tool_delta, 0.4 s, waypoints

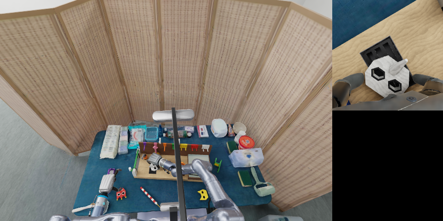R -120 1202 539, -12 97 -20, -83 1 55, 77, tips -16 82 136, -22 149 134, -28 81 85, -45 82 78, -63 85 73. L -324 1062 383, 57 72 39, -13 -39 91, 103, tips 0 66 143, 9 159 146, 16 84 79, 34 90 74, 51 88 66. Camera 1252, -2 73 69, 100 2 0

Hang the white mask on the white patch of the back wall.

R497500504499499500507t500501499i500499500 L500500500500500500501t500500500
